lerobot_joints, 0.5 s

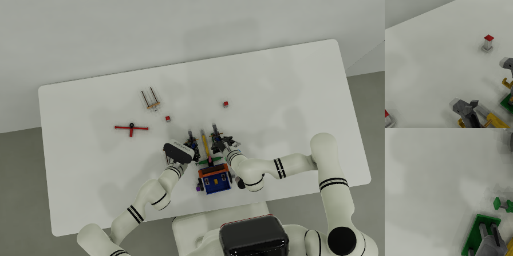R joints 63 101 -154 -99 27 74 -96, 364 -43 76, 48 13 -87, -27 96 -1, 13. L joints -30 -93 141 99 -27 -41 -31, 366 52 75, 46 -45 -76, -70 -71 0, 13. Camera 222 81 1385, 16 -3 -99, -25 -97 -1
{"right_j1.pos": 62.8, "right_j2.pos": 101.4, "right_j3.pos": -154.2, "right_j4.pos": -98.7, "right_j5.pos": 27.1, "right_j6.pos": 73.8, "right_j7.pos": -96.5, "right_grip.pos": 22, "left_j1.pos": -29.5, "left_j2.pos": -93.1, "left_j3.pos": 141.3, "left_j4.pos": 98.6, "left_j5.pos": -26.6, "left_j6.pos": -40.7, "left_j7.pos": -31.0, "left_grip.pos": 21}

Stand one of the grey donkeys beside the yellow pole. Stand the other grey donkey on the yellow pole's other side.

{"right_j1.pos": 62.2, "right_j2.pos": 101.3, "right_j3.pos": -154.6, "right_j4.pos": -98.4, "right_j5.pos": 26.8, "right_j6.pos": 73.0, "right_j7.pos": -96.7, "right_grip.pos": 44, "left_j1.pos": -29.2, "left_j2.pos": -93.5, "left_j3.pos": 141.3, "left_j4.pos": 98.6, "left_j5.pos": -25.8, "left_j6.pos": -41.0, "left_j7.pos": -31.4, "left_grip.pos": 44}
